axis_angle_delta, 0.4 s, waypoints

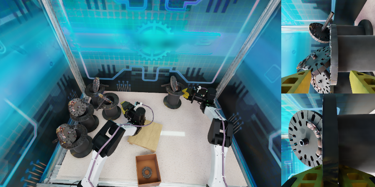R 635 -251 184, 45 89 -1, -4 1 -100, 13. L 491 189 166, 64 77 0, -1 0 -100, 50. Camera -59 43 895, 68 3 -73, 5 -100 1

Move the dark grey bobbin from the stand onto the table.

right position: 0.0 -0.3 -3.3; rotation: -0.29 0.36 0.89 0.7; gripper: 0.0
left position: -0.1 0.4 -0.5; rotation: 0.37 0.48 0.80 0.8; gripper: 5.1
